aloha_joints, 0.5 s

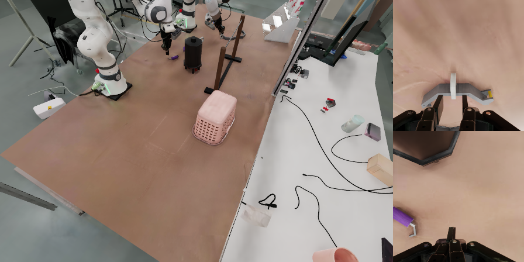R joints 21 1 48 -146 -7 144 67, 160 -120 116, 3 -7 -100, 13 -99 7, 0. L joints 7 0 -23 -162 75 147 34, 350 506 66, 24 46 -85, -88 47 1, 30. Camera 861 -1149 871, -22 54 -81, 89 44 6
[0.125, -0.005, -0.407, -2.835, 1.302, 2.566, 0.587, 0.34, 0.371, 0.025, 0.831, -2.555, -0.122, 2.511, 1.177, 0.00]

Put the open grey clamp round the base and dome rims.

[0.122, -0.018, -0.408, -2.840, 1.303, 2.566, 0.587, 0.34, 0.375, -0.215, 0.795, -2.708, 0.237, 2.518, 1.191, 0.00]
